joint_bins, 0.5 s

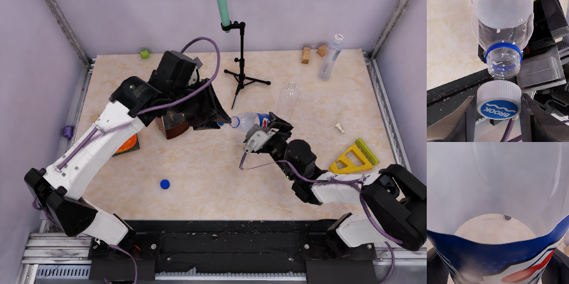R joints 40 78 19 57 10 -45, 328 -107 169, 87 49 -5, 38 -59 71, 61. L joints -39 86 95 -57 14 -53, 252 17 307, 36 -60 -71, 2 -76 65, 29. Camera -168 4 952, 48 4 -87, 1 -100 -4

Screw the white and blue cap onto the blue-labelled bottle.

128 128 128 128 128 128 60 125 129 125 132 126 126 0
